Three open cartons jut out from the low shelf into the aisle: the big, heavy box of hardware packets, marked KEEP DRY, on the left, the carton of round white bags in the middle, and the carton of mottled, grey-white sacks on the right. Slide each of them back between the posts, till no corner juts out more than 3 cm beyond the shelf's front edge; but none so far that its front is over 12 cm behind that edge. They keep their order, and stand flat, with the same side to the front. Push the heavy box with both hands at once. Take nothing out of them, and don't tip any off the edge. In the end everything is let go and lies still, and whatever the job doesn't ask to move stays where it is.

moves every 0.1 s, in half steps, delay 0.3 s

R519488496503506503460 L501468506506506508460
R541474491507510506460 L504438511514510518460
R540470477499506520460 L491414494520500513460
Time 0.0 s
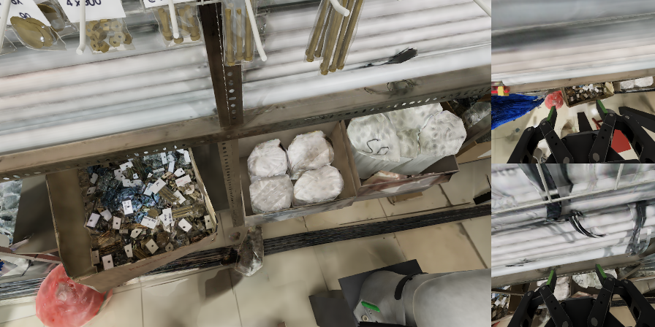C564 R621578348480551584598504521088e611554180 L389586288491589544597498525088e442539148

R522472466487500536460 L476420472521490505460
R478490454474488539460 L452460443514478485460
R443512445465480535460 L449500430508472467460
R411536432458474531460 L461556439494482457460
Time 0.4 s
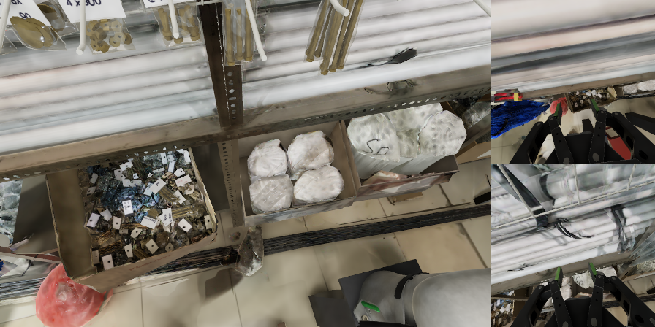C564 R627574345479548585598515515058e610557178 L388573288485583554597503523062e443543145

R412538419457474527468 L480584456488494456461
R411544415455476518479 L496606466484502453470
R413546418456476510489 L493600470489504452480
R410548421459476500500 L504596468491506451488
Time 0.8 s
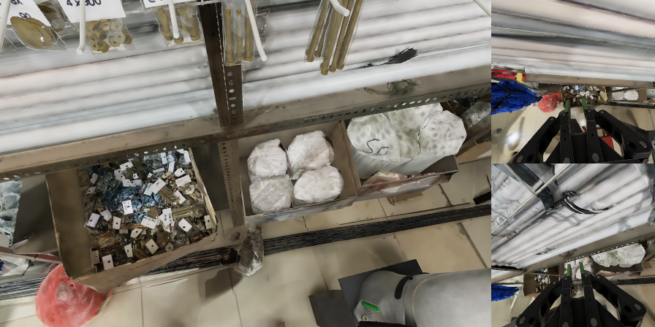C564 R615579332455561565588543521016e611560176 L380576275496584553590480538026e447548143

R409546423459474499500 L511592470494504449500
R410542421463472491500 L523584473498504448500
R411534417466470488500 L531576474500502447500
R417526408470468480500 L539564476504500448500
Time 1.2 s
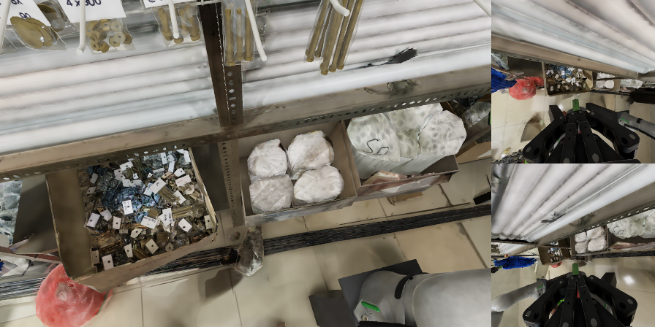C564 R596589315441574534581555521000e609560176 L380597268528585546579453540000e440540146

R421520399475466476500 L540558481506498448500
R431506393489462469500 L544548488508494448500
R436498388498458465500 L545542492510492449500
R452504392511458462500 L538532511510488451500
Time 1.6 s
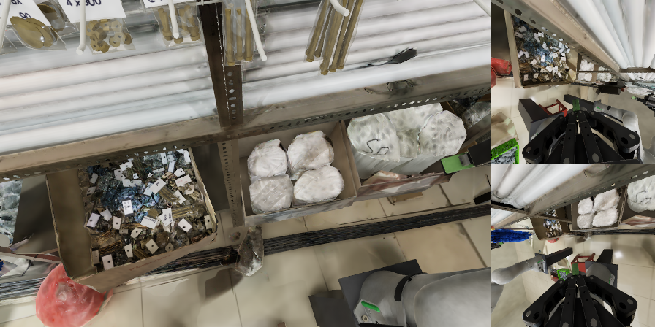C564 R578596296447584501582551527000e612560177 L387613263558567546555426539000e430535150

R464516399518456461500e532594485 L531526524510486451500
R466522420523456462500e538578497 L514522546507482452500
R460520435523456464500 L502522560505476454500
R463516458519456461500 L484528566503468460500e402494542
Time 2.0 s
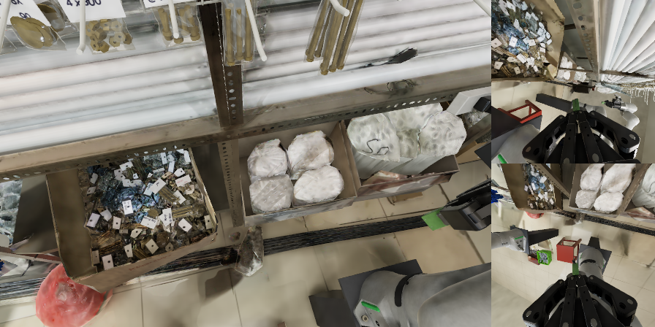C564 R567597274472596490579529554000e619571175 L396620262574539555520409537000e419531153

R472514469514456458500 L475532562501464463500e411510530
R482504500511458453500e534398549 L464548547498460467500
R485498529510462451500e503370548 L460556538495460468500
R478494565510462451500 L453566526492456471500
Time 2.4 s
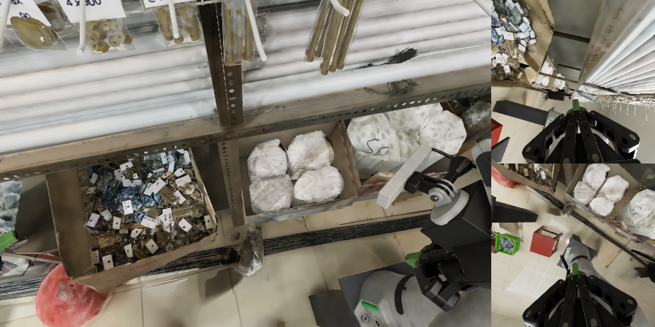C564 R562601263498600500564502577000e627581177 L397624272572515568487407534000e403530160

R466494580510462451500 L450568519490456473500
R449500593514462452500 L448576512488456474500
R436508596515462452500 L451580509486458474500
R424524595517460455500 L452586501481458475500
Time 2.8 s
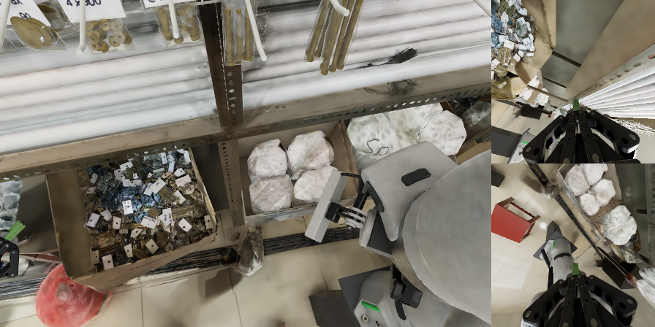C564 R557602269534593514530476592000e626554188 L387636281547503588452417529000e387539158

R419534592518458457500 L453588491479460476500
R411548582519454463500 L450588476478460480500
R410554575520452468500 L448588467477462482500
R409564561521450472500 L449586455477466484500
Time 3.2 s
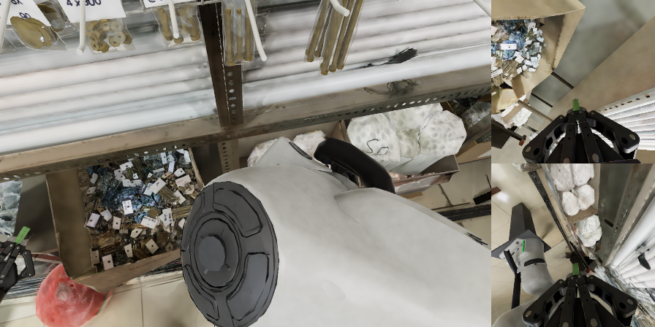C564 R544605289555575537491461592000e605531198 L377653281519509598430432520000e381552151

R409570554521446474500 L451584447477468486500
R414574541517444479500 L457582440477470486500
R418576532514442485500 L468580437475474486500
R423578521511440488500 L475578432477478486500
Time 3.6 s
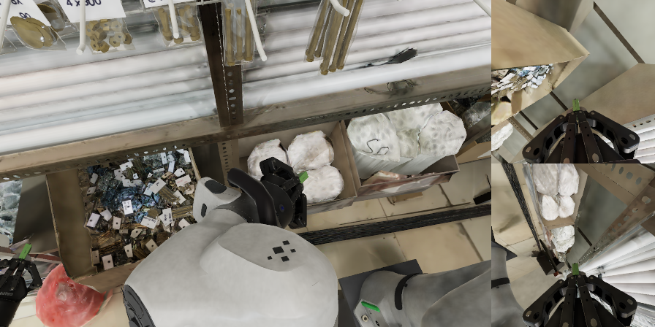C564 R528615302553557563455456578000e587522208 L368669274497522597418444511000e380561145

R423578514509438490500 L476576428477478486500
R422584506502440490500 L484580428477480484500
R422590498500440492500e426536474 L492582428475482484500
R428600481494446492500e419552458 L504584431476486480500e486530497
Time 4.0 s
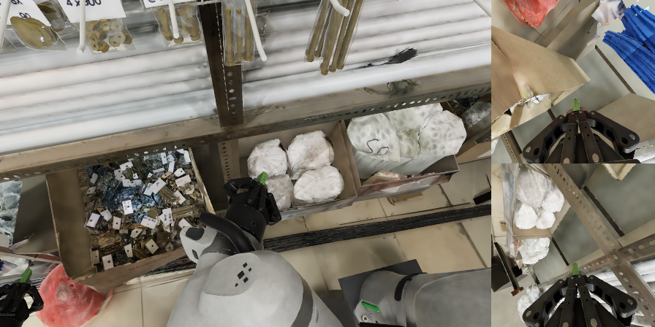C564 R509632308522543588419459541000e572521214 L360688258481543589410456502001e382567141

R434608466488452491500 L513586437477488476500e474530506
R437608452484462490500 L531590448477492468500
R442608449484468490500 L542590452476492463500
R452608443482476490500e436582460 L557582468475496457500
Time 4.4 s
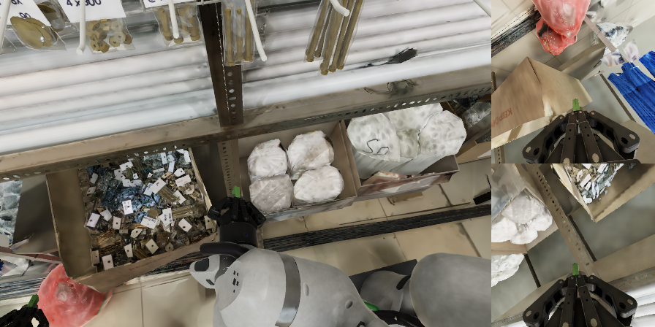C564 R494651306488545588406466505000e558529209 L360705243478560577405469497000e381571140

R454610442480480491500e440586465 L563574476476496453500
R458610436480484491500 L572558492481498450500
R460610435480486491500 L573546503485498449500
R461608437479488493500 L576528516490498448500
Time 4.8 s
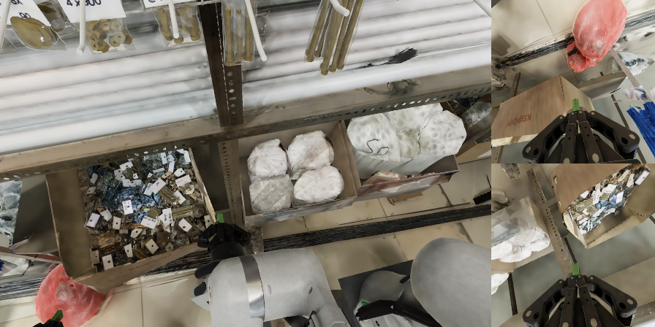C564 R483673294474557578404473489000e544544201 L370722234494576565400497495001e371578146

R461608439477490492500e450574504 L577516522492500449500
R458614443477494494500 L577496541498500448500
R455616446475496494500 L576482551502500447500
R453608466476500496500 L563472562510498457500
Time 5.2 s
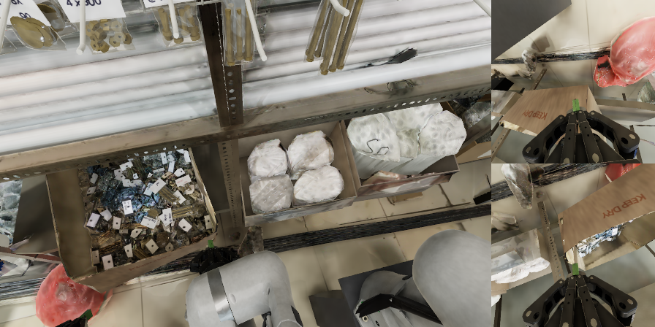C564 R476695281471570566404477483000e533559199 L387730235524579557406534492000e362591153

R450596486476504496500e437562567 L551470562512496468500
R456572504482504498500 L534478549510496484500
R464554506485504501500 L524488537506498493500
R481524504493502503500 L508496518e487498513
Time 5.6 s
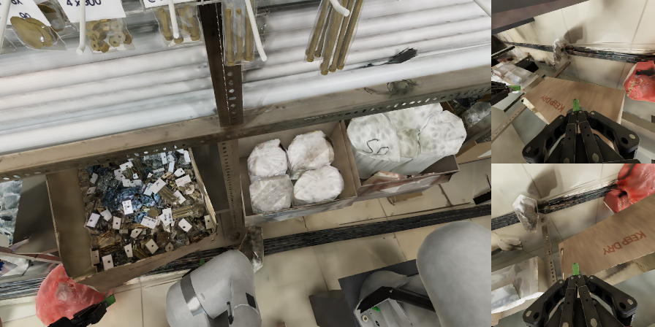C564 R467718272473581553404477486000e522572205 L403726247548565559423563493000e364610153

R492508498 L503498507e489494510
R501500496 L497502497
R499498494 L496502499
hold
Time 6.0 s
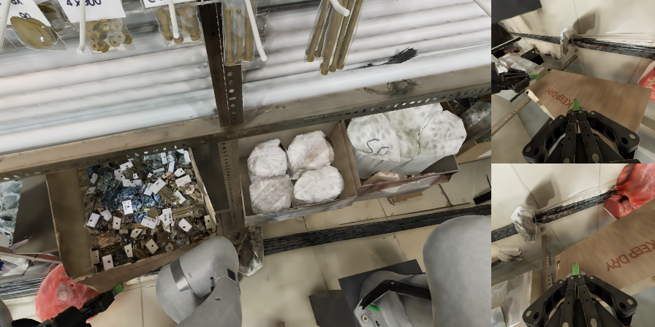C564 R462727273475585546403477490000e515579215 L407723253551559562427568495001e365615154

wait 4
R496500507 L501504506501498502500
R492500517498502500500 L501508515
R488502524498504501500 L504510519503500505500
R488504524 L504510519
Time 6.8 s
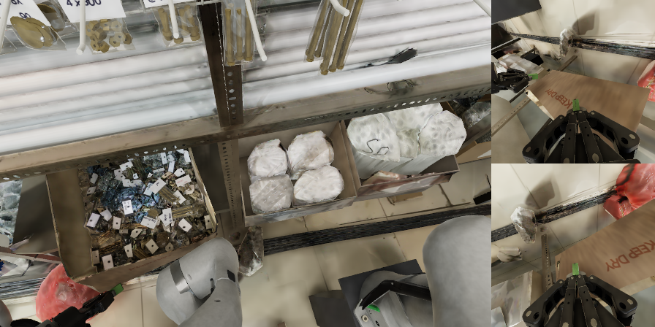C564 R462727273474585547403476489000e515579216 L407723253550560562426568494001e364614155

R489506520498502500500 L500510516499500504500e480496524
R488504518498502501500 L500510516499500504500e480494524
R488502518498502501500 L495508513501500506500
R489502522498504501500 L493502513
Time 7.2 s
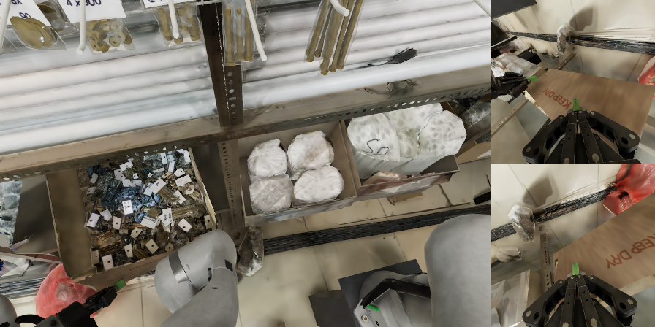C564 R460726278475585546403476492000e513579219 L407725257548560564425566495001e363615156

R489502522 L491498512501498504500
R490504518498502500500 L492498515
R490504514 L492498515
R492500515 L492498515
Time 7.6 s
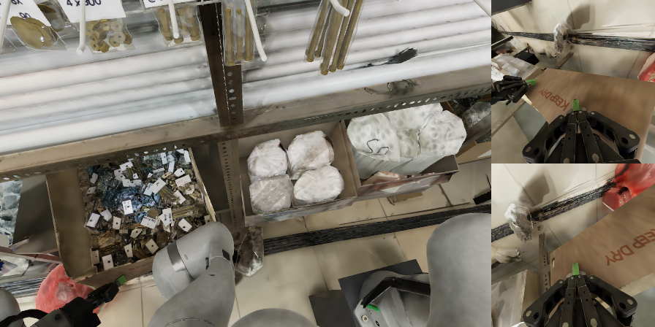C564 R458726281475585546403475494000e512580223 L407726259547561564423564495001e361615159

R492500515e497500512 L492498515
R492500515 L492498515
R492498515 L492498515
R492498515 L492498515
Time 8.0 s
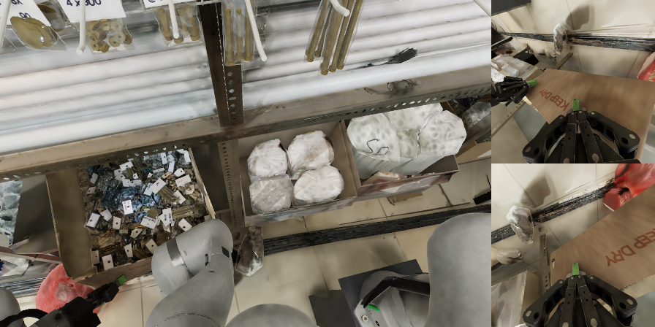C564 R458727282476586544403476495000e512581224 L407726259546562564423563495001e360614159

R492498515 L492498515
R492496515 L492498515
R492496515 L492498515
R492496515 L492498515
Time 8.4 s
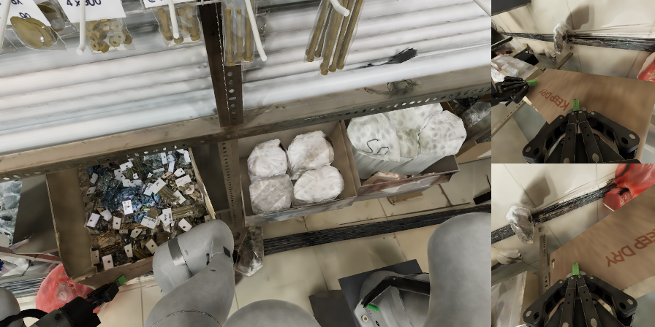C564 R458727282476586544403475495000e511580225 L407726259546562564423563495001e360614160

R492496515 L492498515
R492496515 L492498515
R492496515 L492498515
R491490522e497494514 L486492525
R487484528e496492516 L481486537
R480480542501502502500 L471482555503498505500
R471478555501502504500 L462476571506496510500
R500500500500500500500 L500500500500500500500
R500500500500500500500
R504502493 L491496512
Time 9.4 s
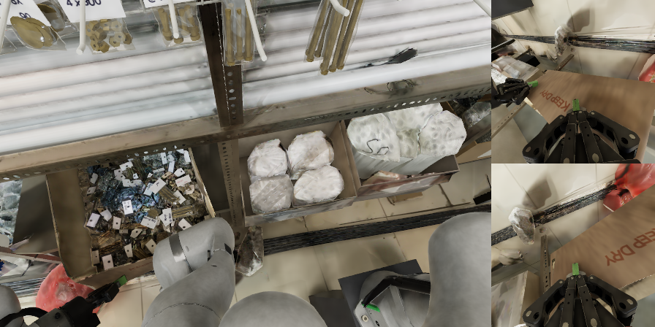C564 R458727282477588542403476497000e511579226 L407726259548562562423564495000e359613161

R503502495
hold
R497500505506500501500 L491498504501496502500
R491498510511498505500 L486496509505494503500
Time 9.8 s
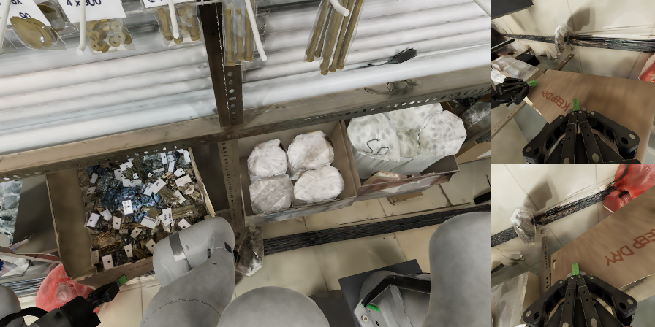C564 R458727281477588541403477497000e511578227 L408726259548562562423564496000e359613161

R490496516509498504500e503506488 L485492519505496503500
R488492524 L483490527
R481488537 L479488544501498504500
R473484551500504502500 L471482561503498507500
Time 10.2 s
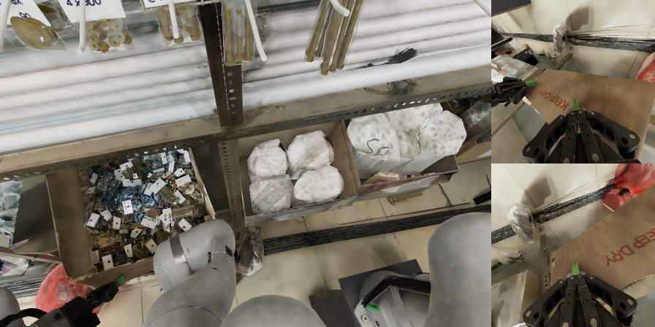C564 R458727282476586544403475495000e511579226 L406726259546562563422563495000e359613160

R469482560503504505500 L465482570505494512500
R465480568506504508500e491492547 L461480579509490513500
R500500500500500500500 L500500500500500500500
R500500500500500500500 L500500500500500500500
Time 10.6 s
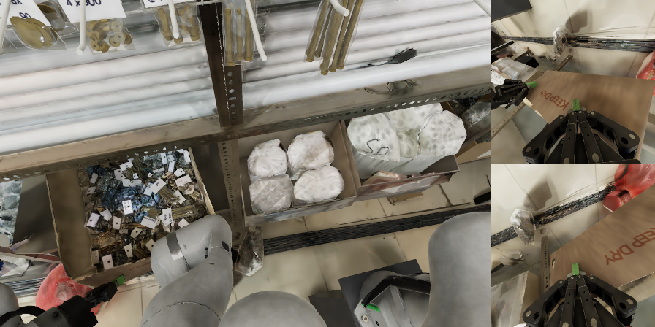C564 R458726282478589540403477497000e511579227 L406726259548564560422562496000e357611163

R504502493 L484500523505496505500
R502502492 L506500499
R503502497 L505502495
R498500508508498502500 L500498508506496499500
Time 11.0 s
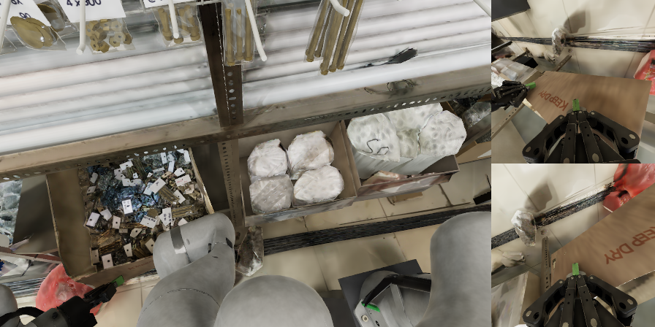C564 R457726282478589539403476498000e511578230 L405726259546565561421561495000e357610162

R495502511516496504500 L502496519509492498500
R493500513512498503500 L498494526507494497500
R489496520505500503500 L490494526
R483490535 L480488542503500505500
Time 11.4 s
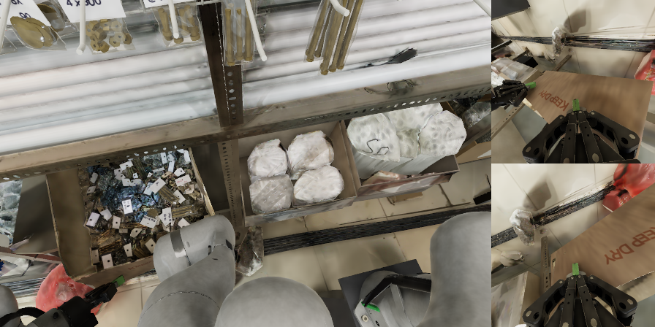C564 R457726282477588542403476497000e511577229 L406726259546563562421562495000e357611162

R476484548497502503500e492500535 L472486559504498507500
R472482557501504504500 L465484568505494512500
R466482564504504507500 L461480577509490514500
R464482572508504508500e493498539 L457480584509488514500
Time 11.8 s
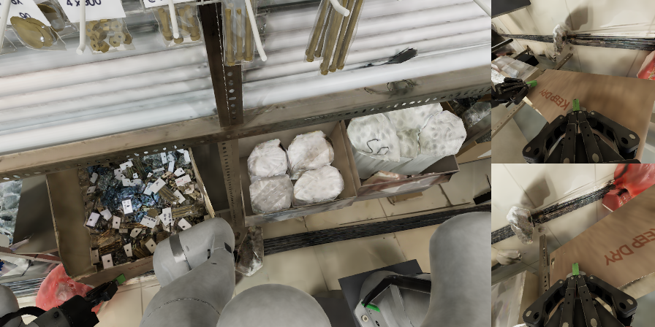C564 R457726282476588542403476496000e511578228 L406726260547563562422562496000e358612161

R500500500500500500500 L500500500500500500500
R500500500500500500500 L500500500500500500500
R506500493 L507502489
R502502490 L506500493
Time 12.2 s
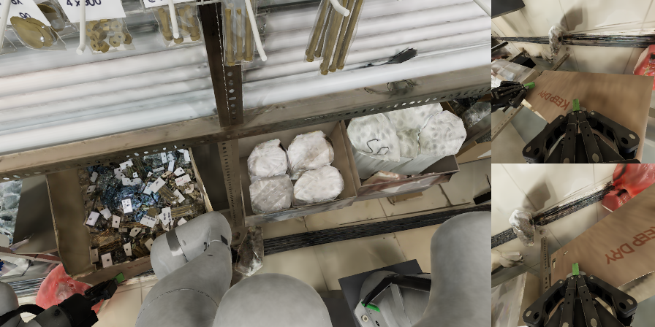C564 R457726282477589539403476498000e510578230 L405725261543566562419558496000e355608164

R498500500506500501500 L501498502503498497500
R490500514514498503500 L494500515506494491500
R488498516510498502500 L490496524506496491500
R487494520 L488496526
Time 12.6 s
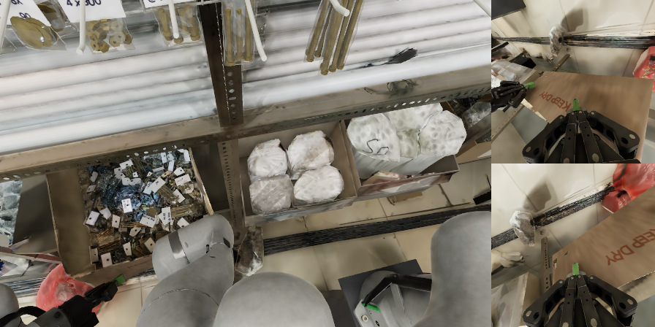C564 R457726282476588540403475498000e511577230 L406725260544565562419558496000e356609163

R485488536e493504521 L478488540503498505500
R478484550498502501500e492502535 L470484557502498509500
R472484559503504505500 L466482566505494514500
R468482566504504507500 L462482575507490514500
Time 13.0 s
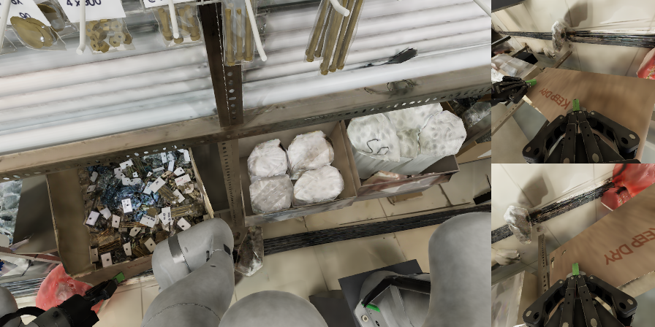C564 R456726282476587543403475496000e511579227 L405725261546562564422562496000e359613160

R500500500500500500500 L500500500500500500500
R500500500500500500500 L500500500500500500500
R500500498 L506504491
L501504496
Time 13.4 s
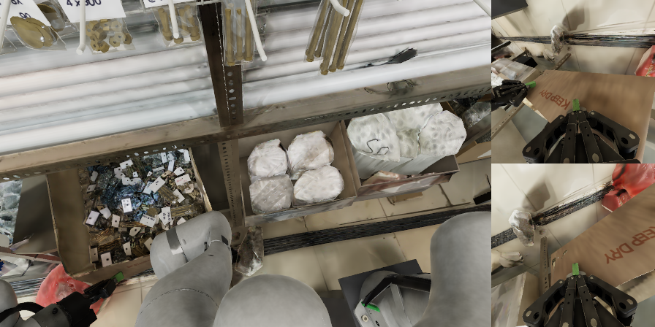C564 R457726282477589539403476499000e510578230 L405725261545565561420560496000e356609164

R503504497 L505500495
R493506504506498501500 L496500509504496499500
R486508509514496503500 L490502514509492498500
R484504515510498502500e505534460 L489500520507494497500
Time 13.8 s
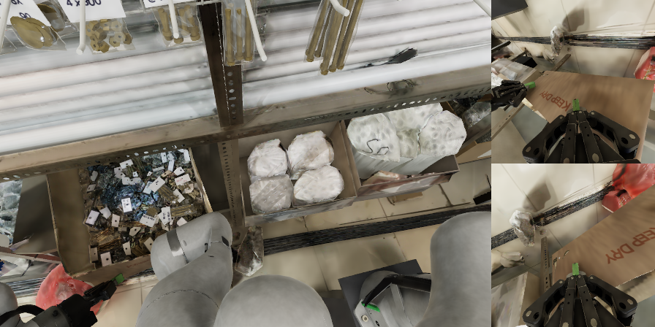C564 R457726282477589540403475499000e511578229 L405725260545565561420560496000e357610163

R485496521e503522480 L488494524
R481486537 L481490539501500504500
R475482554500502502500 L474486556500500508500
R473480563503504507500e488480559 L470484565505494514500
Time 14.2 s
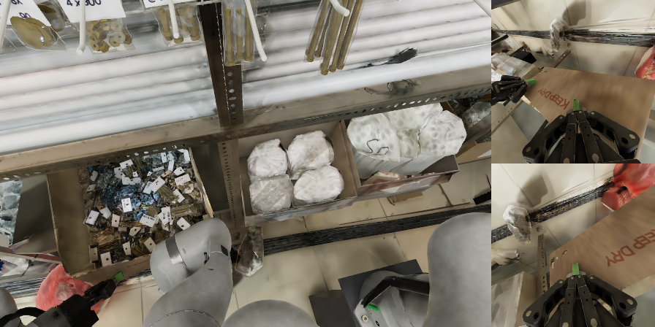C564 R456727283475586544403475496000e511581225 L404725262544562565421561495000e360613160

R469478571506504510500e489478563 L466482574509490514500
R467478578508502508500 L465482580509488514500
R469480579508502508500 L467484578509490513500
R500500500500500500500 L500500500500500500500
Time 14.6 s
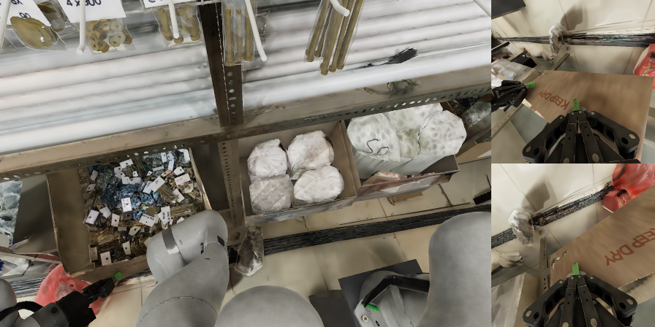C564 R455726283477589539403475499000e510581229 L403725262544565562419558496000e355609165

R500500500 L500500500500500500500
R504500493 L489500512505496505500
R504502493 L498498510
R503502495 L507500497e497498505
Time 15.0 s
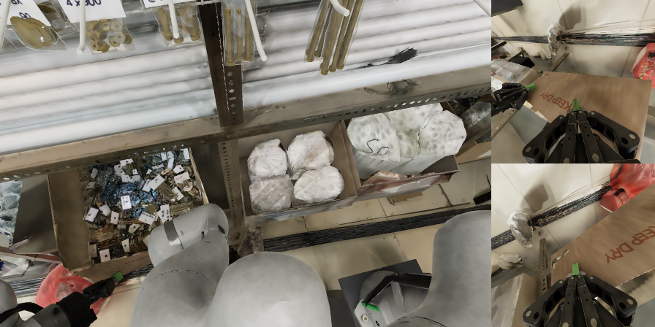C564 R455726285477590537403475500000e509578235 L403725262542566563418557495001e355607164

R495502505510500502500 L499504506501500496500
R487504509518498504500 L499506512501500494500
R487500513514498503500 L497502522
R487494521505500503500 L491494529
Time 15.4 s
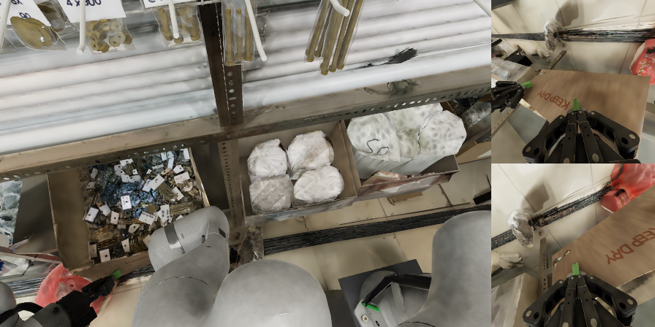C564 R455726284476589538403475500000e510579232 L402725263540565564417556495000e356608164

R487486538 L482486541501498504500
R479484553498502501500 L474482558502496509500
R473484561505502505500 L470480567505494514500
R469482569510502509500 L465480576509492514500
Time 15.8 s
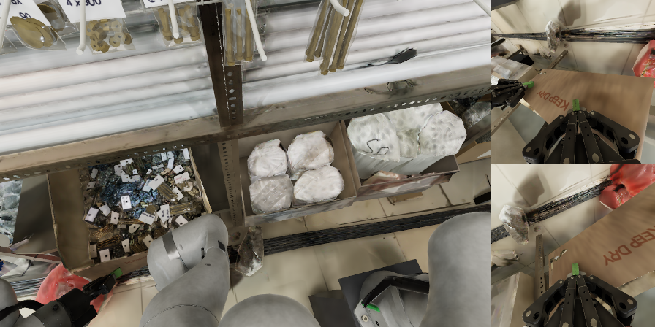C564 R454726285475587543404473497000e511582227 L403726264543565563419558496000e355610165

R500500500500500500500 L500500500500500500500
R500500500 L500500500500500500500
R507502489 L507504489
R502504490 L499504498
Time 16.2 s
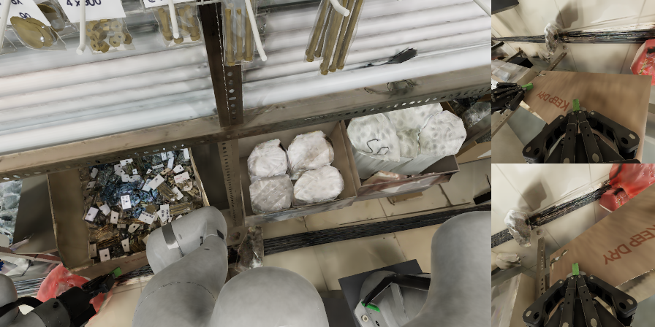C564 R453726285476589539403474499000e510580232 L402725265541567561417555496000e353607168

R500504502505500503500e502502492 L500498498507496497500
R492504515511500505500e503512480 L491498512511492496500
R490500516509500504500 L487496520509494498500
R487496520 L489494520
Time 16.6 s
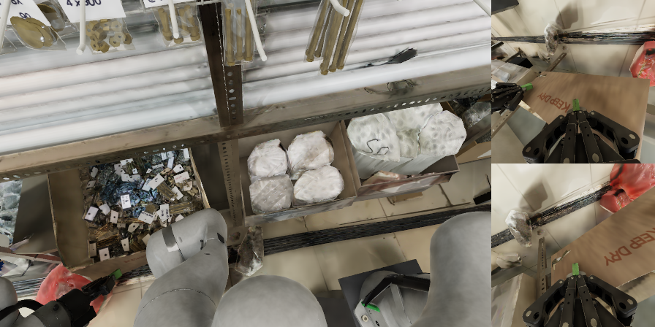C564 R454726284476589540403474499000e510581230 L402726264541567562417555496000e354607166

R485488536500502502500 L485490536499502504500
R479484553498504501500 L482486551498502508500
R475482562501502504500 L477484560503496513500
R471480569508502508500e493488548 L473482570509490514500
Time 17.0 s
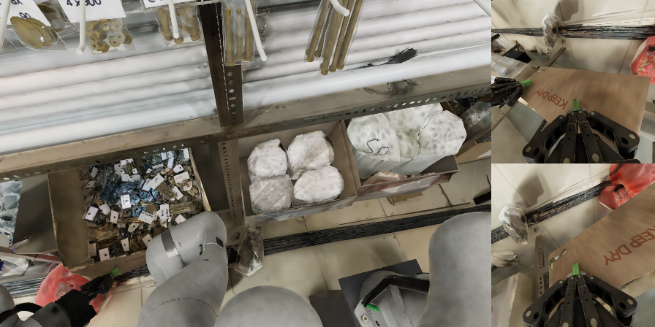C564 R453726285474587543404473498000e510582229 L401725265540564566418557495000e358611162

R500500500500500500500 L500500500500500500500
L500500500500500500500
R504502493 L494498517
R500504492 L503500503
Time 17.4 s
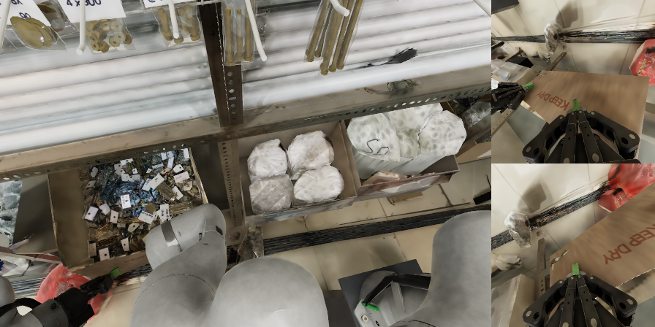C564 R453726285476589537404474500000e509580234 L402725263542566562417556496000e353607167

hold
Re499490514
Re499490514
hold
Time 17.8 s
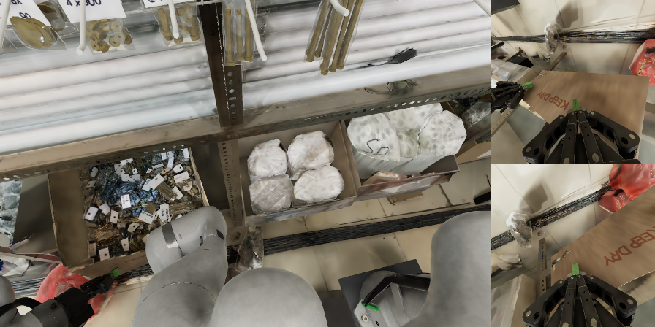C564 R453726284476590538403474500000e510581232 L401725264542566562417556496000e353607167

hold
R495500497
hold
hold
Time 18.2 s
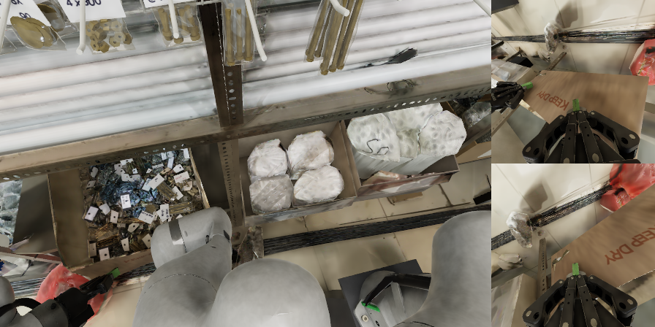C564 R453726285476590538403474501000e509579233 L401725264542566562417556496000e353607167

hold
hold
hold
R501500506507500504500e500488508 L501502506504496499500
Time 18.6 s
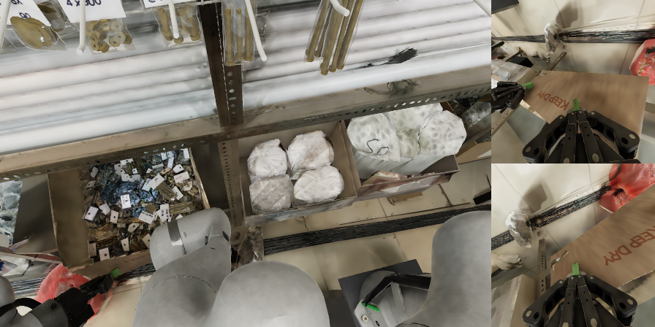C564 R453726284476589538403474500000e509579233 L401725264542566562417556496000e353607167

R501502513515498506500e501494494 L499502514508490500500
R498498518512498503500 L494500523506492499500
R492492523 L487494528
R483486535500502502500 L480490542501500504500
